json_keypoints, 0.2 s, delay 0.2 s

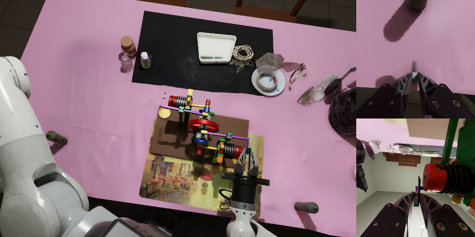R 399 -117 189, 92 37 7, -37 93 -7, 11. L -32 450 18, 3 0 -100, 47 -88 2, 12. Camera 152 -5 960, 28 17 -95, 53 -85 0
{"right": {"points": [288.3, -161.8, 181.0, 405.0, -131.0, 190.0, 393.6, -102.6, 187.8]}, "left": {"points": [-35.8, 449.7, 137.7, -24.2, 435.8, 18.0, -39.2, 463.9, 17.5]}}

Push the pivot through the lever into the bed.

{"right": {"points": [288.3, -161.7, 180.9, 403.0, -125.9, 189.5, 395.6, -107.4, 188.1]}, "left": {"points": [-36.2, 449.4, 150.4, -27.4, 440.9, 30.6, -36.8, 458.6, 30.3]}}
